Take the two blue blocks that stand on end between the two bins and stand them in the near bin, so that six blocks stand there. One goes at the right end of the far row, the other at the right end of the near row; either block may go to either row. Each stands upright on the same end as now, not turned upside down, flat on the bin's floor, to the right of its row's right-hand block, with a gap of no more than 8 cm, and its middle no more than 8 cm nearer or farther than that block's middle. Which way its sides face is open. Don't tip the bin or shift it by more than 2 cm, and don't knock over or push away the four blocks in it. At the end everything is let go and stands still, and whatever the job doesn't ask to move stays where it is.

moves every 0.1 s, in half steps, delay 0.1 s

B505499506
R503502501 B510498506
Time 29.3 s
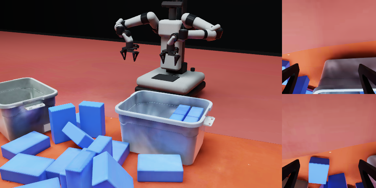C520 R477622774499600500585501448089e459564855 L550620732495600500586504449089e634565753

R503502501 B515498506
B518497508
B519496508
B519496508
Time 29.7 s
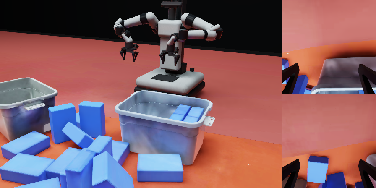C520 R476622769499600500586501449089e457564852 L549620728495600500587504451089e633565752

B519496508
B519496508
B519496508
B520496507
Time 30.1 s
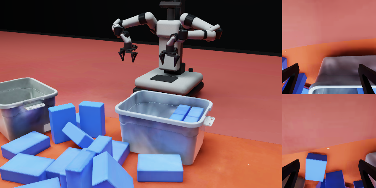C520 R475622765499600500587501450089e454564847 L548620725495600500588504452089e631565749

B520496507
B520496508
B519496508
B519496508
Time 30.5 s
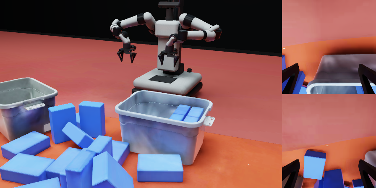C520 R473622759499600500587501451089e451564841 L547620721495600499588504453089e630565746

B519496508
B519496508
B519496508
B519496508
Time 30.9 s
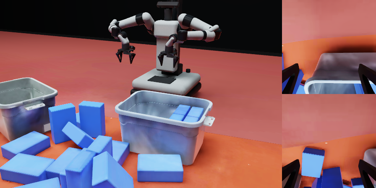C520 R471622753499600500588501453089e448564835 L546620716495600499589504455089e628565743

B519496508
B519496507
B519496507
B519496508
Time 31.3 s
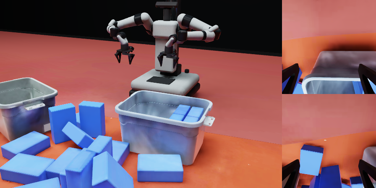C520 R469622748499600500589501455089e445564829 L545620712495600499590504457089e627565741

B519496508
B520496508
B520496508
B520496508
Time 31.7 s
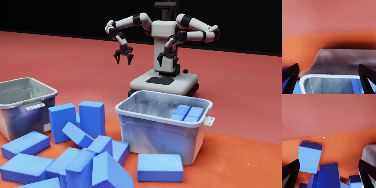C520 R468622743499600500590501456089e442564823 L544620708495600499591504458089e625565738

B519496508
B519496508
B519496508
B519496508
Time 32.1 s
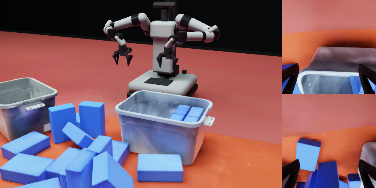C520 R466622737499600500591501458089e439564817 L543620704495600499591504460089e624565735

B519496507
B519496507
B519496508
B519496508
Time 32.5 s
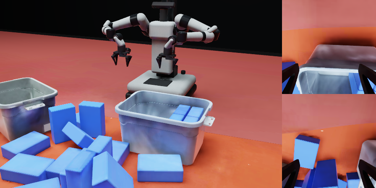C520 R465622733499600500591501459089e437564812 L542620700495600499592504461089e623565732

B519496508
B519496508
B519496508
B519496508
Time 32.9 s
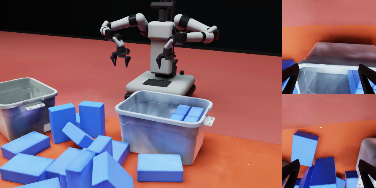C520 R464622726499600500592501461089e434564805 L541620695495600499593504463089e621565729

B519496508
B519496508
B519496508
B519496507
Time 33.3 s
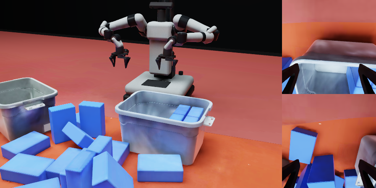C520 R462622721499600500593501462089e432564799 L541620691495600499593504464089e620565726

B519496507
B519496508
B519496508
B519496508
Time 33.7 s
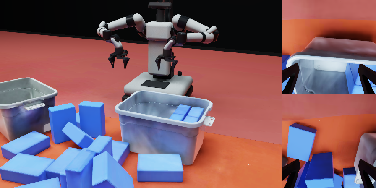C520 R461622715499600499593501464089e429564794 L540620687495600499594504466089e619565724

B519496508
B519496508
B520496508
B520496507
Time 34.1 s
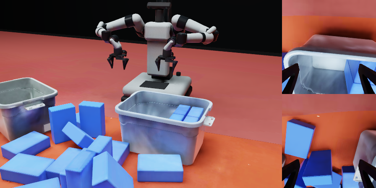C520 R460622710499600499594501465089e427564787 L539620683495600499594504467089e617565721

B520497507
B519497508
B519497508
B519497508
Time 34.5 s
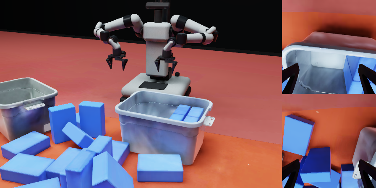C520 R459622704499600499594501467089e424564781 L539620679496600499595504469089e616565718

B519498508
B519498508
B520498508
B520498508
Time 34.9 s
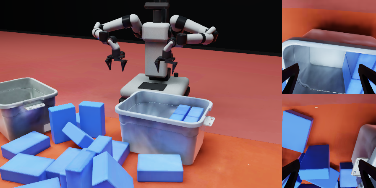C520 R458622699499600499595501468089e422564775 L538620675496600499595504470089e615565715

B520498508
B520498507
B519498508
B519498508
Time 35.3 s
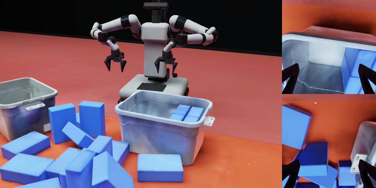C520 R458622693499600499595501470089e420564769 L538620670496600499596504472089e614565712

B519498508
B519498508
B520498507
B520498507
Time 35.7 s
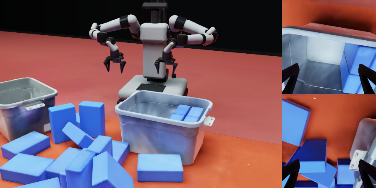C520 R457622688499600499596501471089e419564763 L538620666496600498596504474089e613565709

B520498508
B520498508
B519498508
B519498508
